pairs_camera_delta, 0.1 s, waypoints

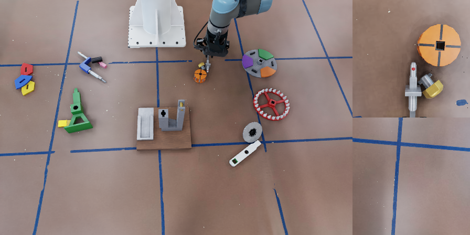R -894 -81 691, -11 39 92, -99 7 -15, 87. L 146 -275 985, -3 30 95, -99 -11 0, 22. Camera 804, 4 -43 -90

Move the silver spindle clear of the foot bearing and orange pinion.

L: position x=-1 y=+2 z=+10 rotation rx=+0.1 ry=-0.1 rz=+0.0 grip=-2
